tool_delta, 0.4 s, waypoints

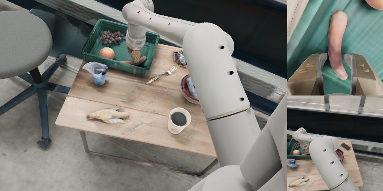R 47 811 769, 1 100 0, -37 1 93, 48. Camera 859, 10 82 56, 99 -12 0

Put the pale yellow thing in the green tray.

R500500482500500500501
